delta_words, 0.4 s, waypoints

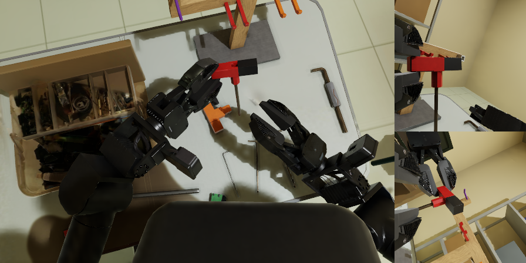R 135 614 190, -74 -18 65, 53 44 72, 37. L 36 575 263, 69 8 72, 20 93 -31, 24. Camera 780, 0 97 23, 100 0 0

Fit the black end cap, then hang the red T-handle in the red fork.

R right 35 down 7 away 17 tipnear 1 ccw 2 tipright 12 close 1 L right 19 up 18 away 31 tipaway 10 ccw 8 tipleft 8 close 24
